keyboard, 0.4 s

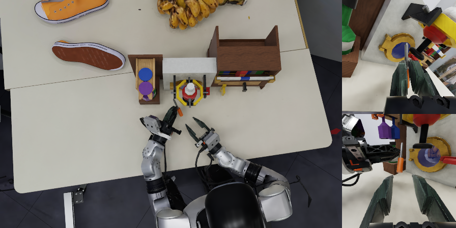R 73 1040 176, -68 -10 72, 73 2 69, 32. L 14 1008 223, 44 -2 90, 71 -60 -36, 5. Camera 1106, 0 98 20, 100 0 0

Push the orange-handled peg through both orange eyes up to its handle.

R> x1 L> a1 x5
